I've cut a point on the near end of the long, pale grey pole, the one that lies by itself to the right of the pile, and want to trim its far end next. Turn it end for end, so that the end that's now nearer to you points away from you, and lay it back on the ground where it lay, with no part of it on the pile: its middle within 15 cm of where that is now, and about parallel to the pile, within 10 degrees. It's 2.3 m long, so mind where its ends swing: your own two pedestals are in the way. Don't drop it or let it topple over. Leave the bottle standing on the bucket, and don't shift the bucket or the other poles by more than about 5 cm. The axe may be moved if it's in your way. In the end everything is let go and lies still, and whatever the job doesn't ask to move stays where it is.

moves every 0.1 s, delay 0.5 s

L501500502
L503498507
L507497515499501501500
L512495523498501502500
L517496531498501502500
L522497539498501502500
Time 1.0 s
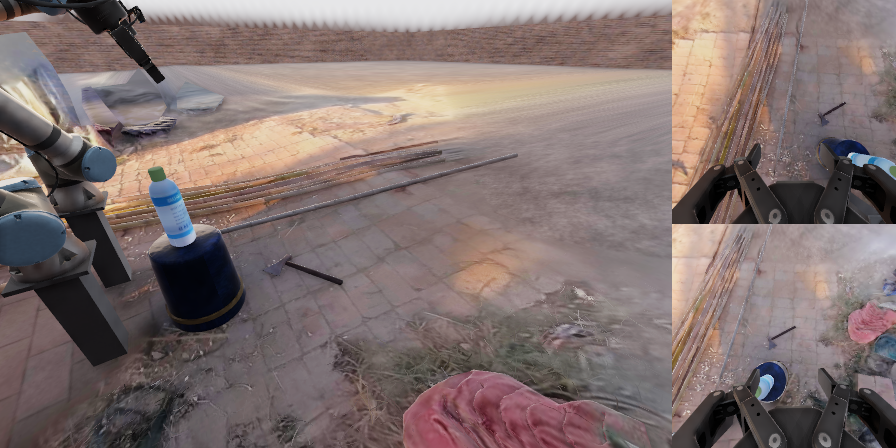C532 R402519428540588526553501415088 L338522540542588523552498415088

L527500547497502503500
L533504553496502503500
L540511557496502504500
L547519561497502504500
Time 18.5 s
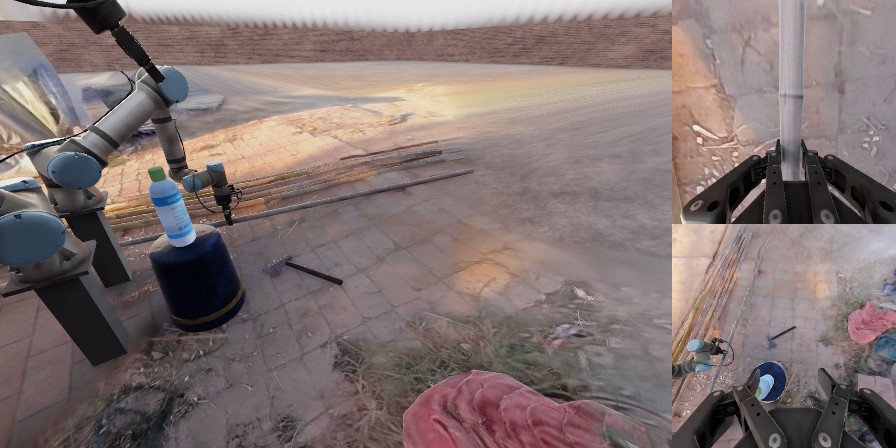C532 R402519428540588526553501415088 L363695562505600502534500406028

L500504499
L499504499
L499504499
L499504499
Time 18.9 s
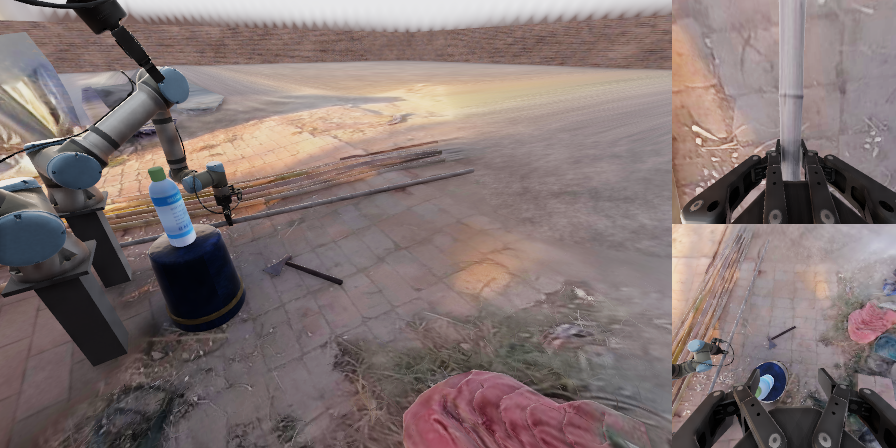C532 R402519428540588526553501415088 L363696562505600502534501406028

L500504499
L500504499
L500504499
L499504499
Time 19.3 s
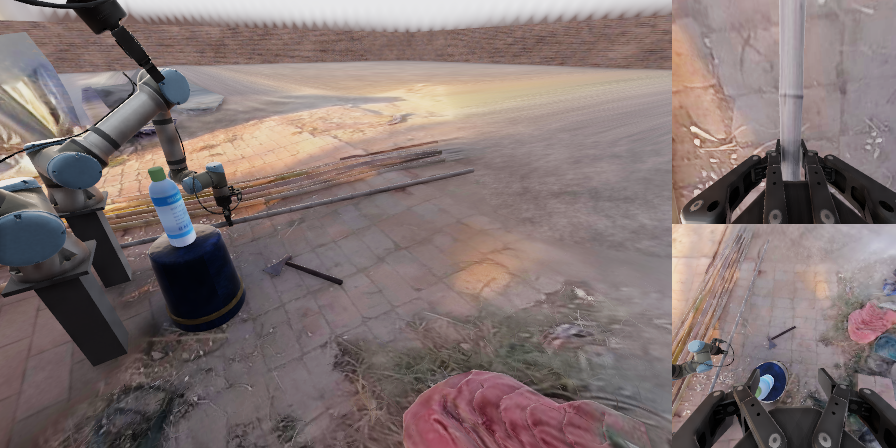C532 R402519428540588526553501415088 L363696562506600502534500406028

L499503499
L499504499
L500504499
L500505499500500499490
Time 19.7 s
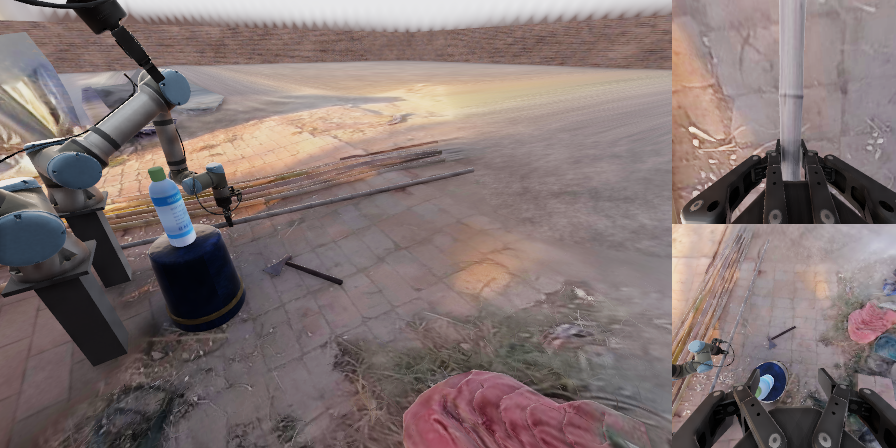C532 R402519428540588526553501415088 L363697562506600502534500406028

L499504499
L499504499
L499504499
L499504498
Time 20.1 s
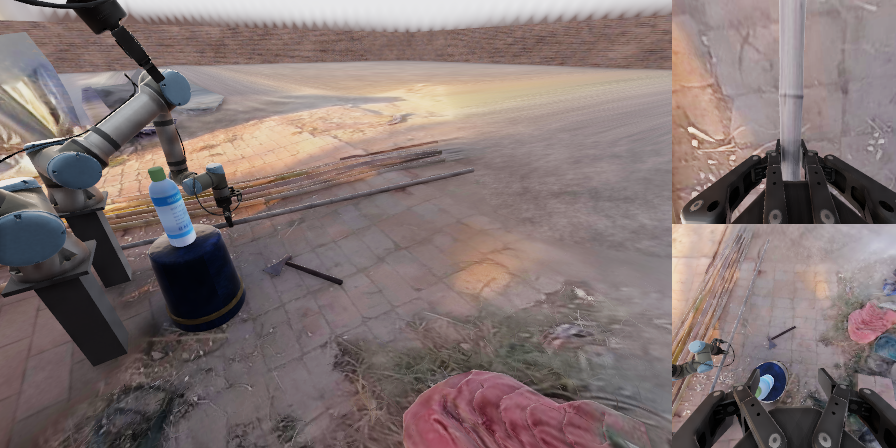C532 R402519428540588526553501415088 L363698562506600502534500406028

L499503499
L499503499
L499504499
L499505499
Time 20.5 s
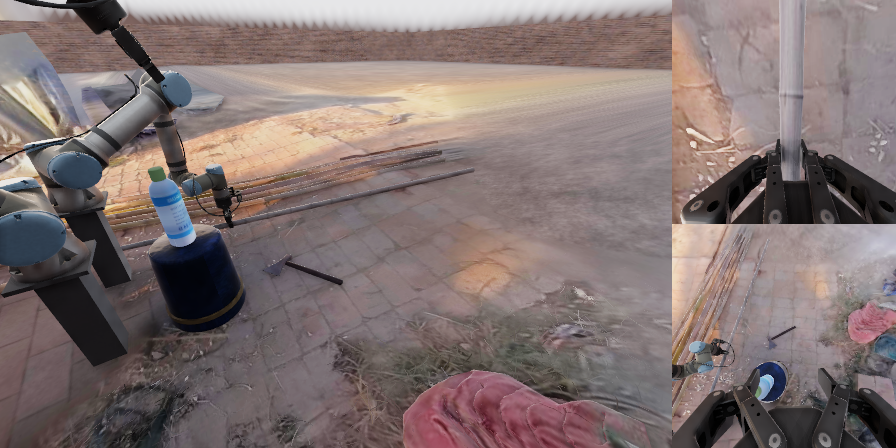C532 R402519428540588526553501415088 L363699562507600503534500406028

L499504499
L499504499
L499504499
L499505499
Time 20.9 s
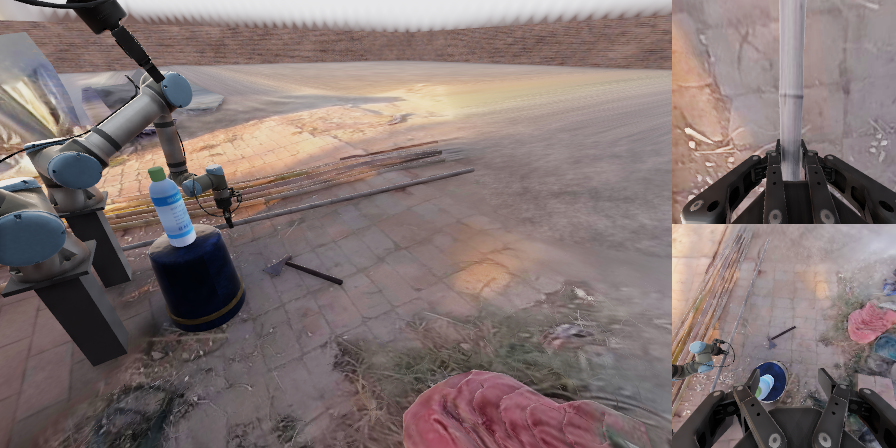C532 R402519428540588526553501415088 L363699562507600503534500406027

L499504499
L500500500
L500500500
hold
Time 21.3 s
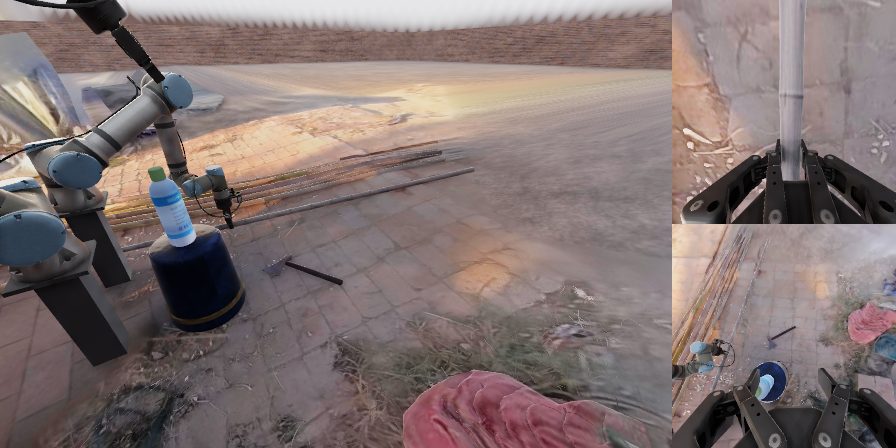C532 R402519428540588526553501415088 L363700562507600503534500406027

hold
L499501499500500500525
L499501499500500500525
L500500499500500500525
